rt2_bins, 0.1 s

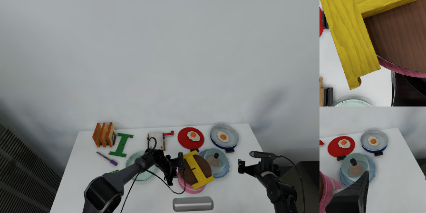R 232 -349 240, 75 -14 -65, -18 -98 1, 100. L 253 -14 112, -1 -42 -91, -100 2 0, 10. Camera -101 59 959, 70 -2 -71, -5 -100 -2

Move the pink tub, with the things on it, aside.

0 135 124 134 129 132 132 0 121 121 128 128 128 121 255
